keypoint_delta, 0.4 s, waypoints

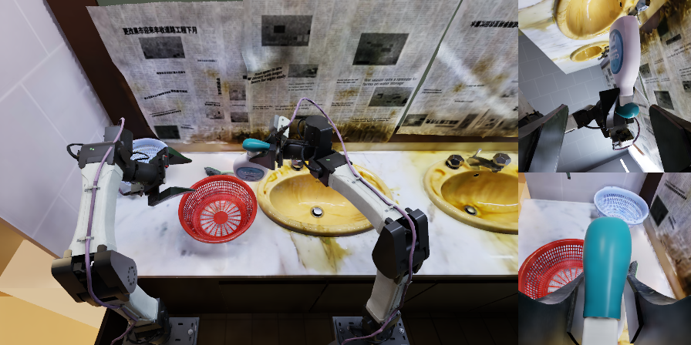R -9 550 540, -98 7 17, 15 -19 97, 35. L -198 561 461, 63 69 35, -18 -31 93, 86. Camera 888, 1 76 65, 100 -1 0

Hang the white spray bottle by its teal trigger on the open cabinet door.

R425509479506494485487505418 L500500500499498504501502496
